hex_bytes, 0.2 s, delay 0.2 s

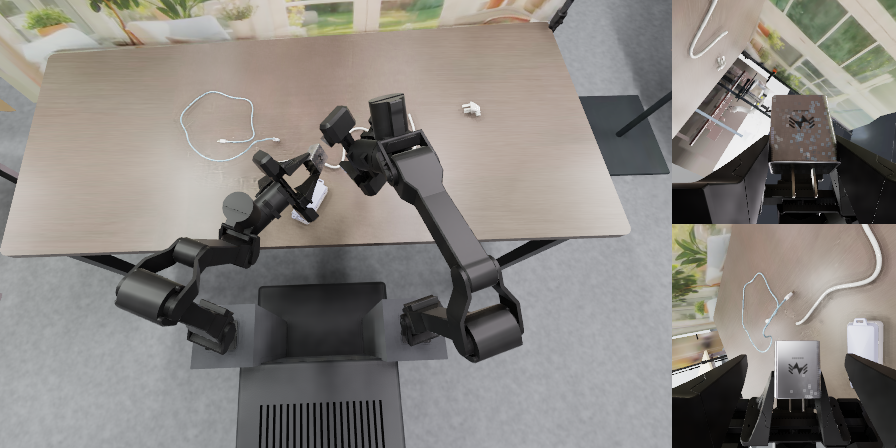R 2 624 385, -59 64 48, 52 76 -38, 69. L -47 656 370, 70 -9 71, -50 -77 39, 39. Camera 837, 1 94 34, 100 -1 0

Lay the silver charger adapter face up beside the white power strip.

7AE7F792083E7D38173427F57FA7FD8087EF7E1B94
